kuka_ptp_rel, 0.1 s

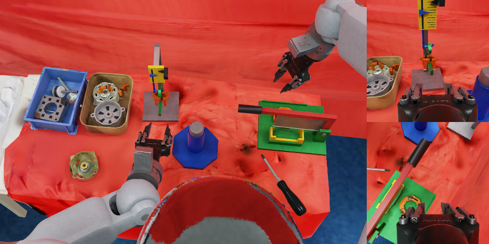R joints 42 74 -121 58 52 22 -53, 617 -173 137, 1 25 -97, 84 53 14, 35. L joints 68 -48 14 -122 -52 16 -58, 474 150 93, 89 -1 -47, -1 -100 0, 45. Camera -33 21 1107, 46 5 -89, 12 -99 0

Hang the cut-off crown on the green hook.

R: PTP_REL {A1 -0.83, A2 0.40, A3 0.82, A4 0.16, A5 -3.50, A6 -0.70, A7 0.03}
R: GRIP(34.0)
L: GRIP(46.0)
